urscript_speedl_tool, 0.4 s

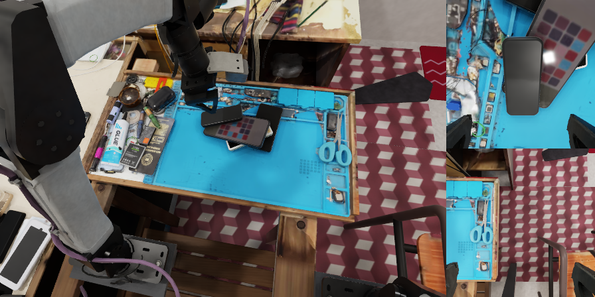R 331 243 172, 8 88 48, 98 1 -18, 90. L -64 455 329, 21 97 -8, 3 -9 -100, 75. Camera 560, -7 92 39, 100 8 0

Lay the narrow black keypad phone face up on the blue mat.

speedl(in_tool([0.000, 0.000, 0.000, 0.00, 0.00, 0.00]), a=5) # right
rq_move(0) # right
speedl(in_tool([0.006, 0.007, 0.089, -0.02, -0.01, -0.01]), a=5) # left
rq_move(45) # left
